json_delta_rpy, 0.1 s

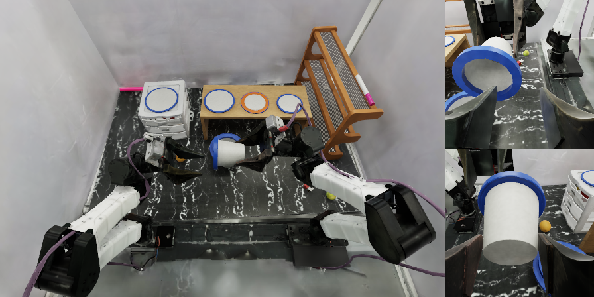R 209 -31 261, 1 100 9, 100 0 -2, 67. L 159 95 277, 0 -99 14, -100 -1 -2, 49. Camera -122 11 846, 51 2 -86, 0 -100 -2

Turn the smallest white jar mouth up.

{"right": {"position": {"x": 0.1, "y": -0.4, "z": 0.1}, "rotation": {"roll": 0.0, "pitch": 0.2, "yaw": 0.1}, "grip": 0.29}, "left": {"position": {"x": -0.6, "y": 0.1, "z": 0.7}, "rotation": {"roll": 0.0, "pitch": -0.5, "yaw": 0.0}, "grip": 0.53}}
